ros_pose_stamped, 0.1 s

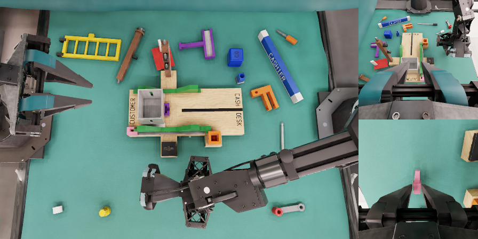R -173 -31 31, -5 -2 -100, 100 -8 -5, 14. L 3 172 281, 2 -86 -51, -100 -2 0, 22. Camera -130 10 673, 22 0 -98, 0 -100 0
right_pose: {position: {x: -0.1732, y: -0.0307, z: 0.0314}, orientation: {x: -0.733, y: -0.680, z: 0.026, w: 0.012}}
right_gripper: {position: 0.0142}
left_pose: {position: {x: 0.0029, y: 0.1719, z: 0.2808}, orientation: {x: 0.618, y: -0.609, z: 0.355, w: 0.347}}
left_gripper: {position: 0.0222}

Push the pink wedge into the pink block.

right_pose: {position: {x: -0.1690, y: -0.0461, z: 0.0561}, orientation: {x: -0.803, y: -0.589, z: 0.087, w: 0.032}}
right_gripper: {position: 0.0000}
left_pose: {position: {x: -0.0365, y: 0.1169, z: 0.2961}, orientation: {x: 0.629, y: -0.679, z: 0.280, w: 0.255}}
left_gripper: {position: 0.0217}
